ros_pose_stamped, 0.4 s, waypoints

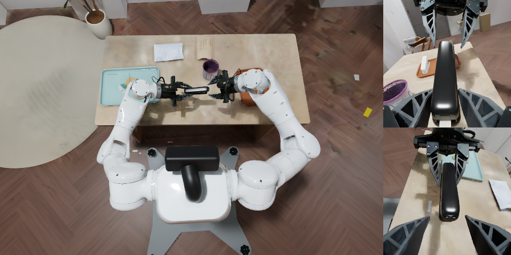R 462 -94 200, 19 71 -68, 95 4 30, 47. L 469 6 166, 11 -94 -33, -97 -4 -22, 29. Camera -39 -3 1189, 30 0 -95, -1 -100 -1
right_pose: {position: {x: 0.4621, y: -0.0943, z: 0.2005}, orientation: {x: -0.593, y: -0.699, z: -0.361, w: 0.173}}
right_gripper: {position: 0.0466}
left_pose: {position: {x: 0.4686, y: 0.0063, z: 0.1656}, orientation: {x: 0.541, y: -0.609, z: 0.475, w: 0.331}}
left_gripper: {position: 0.0288}

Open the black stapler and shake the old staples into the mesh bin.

right_pose: {position: {x: 0.4711, y: -0.0619, z: 0.1687}, orientation: {x: -0.601, y: -0.694, z: -0.352, w: 0.182}}
right_gripper: {position: 0.0460}
left_pose: {position: {x: 0.4693, y: 0.0072, z: 0.1667}, orientation: {x: 0.534, y: -0.618, z: 0.479, w: 0.323}}
left_gripper: {position: 0.0176}
